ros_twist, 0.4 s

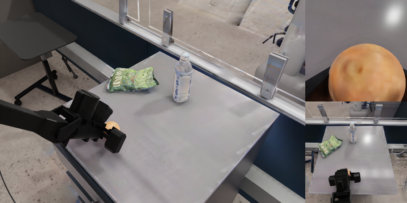R 458 57 26, 69 9 -72, 12 -99 -1, 48. Camera 182 -400 649, 52 50 -69, 70 -72 0

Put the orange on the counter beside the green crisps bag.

twist: {linear: {x: 0.003, y: 0.000, z: 0.032}, angular: {x: 0.00, y: 0.01, z: 0.00}}
gripper: {position: 0.041}
